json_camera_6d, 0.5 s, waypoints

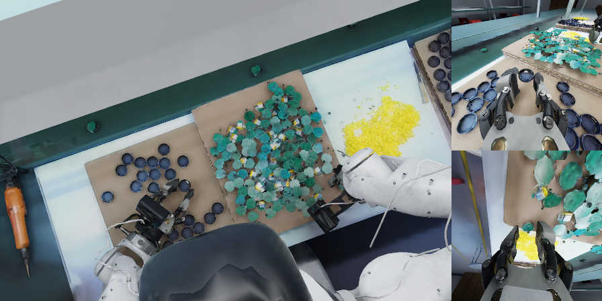R 286 86 1281, 0 15 99, -63 -76 12, 34. L -101 89 1272, 58 -79 21, 81 58 -9, 29. Camera 1296, 0 -15 -99
{"right": {"position": [0.286, 0.086, 1.281], "rotation": [-0.773, 0.626, -0.100, -0.634, -0.764, 0.118], "gripper": 0.034}, "left": {"position": [-0.101, 0.089, 1.272], "rotation": [0.055, -0.225, -0.973, 0.813, 0.576, -0.087], "gripper": 0.029}}

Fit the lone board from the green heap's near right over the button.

{"right": {"position": [0.290, 0.083, 1.286], "rotation": [-0.788, 0.608, -0.095, -0.615, -0.780, 0.118], "gripper": 0.029}, "left": {"position": [-0.101, 0.090, 1.272], "rotation": [0.050, -0.224, -0.973, 0.811, 0.578, -0.091], "gripper": 0.021}}
